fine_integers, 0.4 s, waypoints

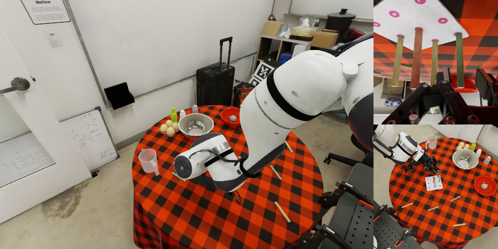R 633 41 75, 20 -76 -62, 97 26 -1, 40. Camera 304 512 709, 59 -52 -62, -69 -73 -4
63311,4063,7479,14223,18595,-6929,3955

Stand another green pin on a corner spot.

60335,5406,11798,14309,19941,-6521,4024
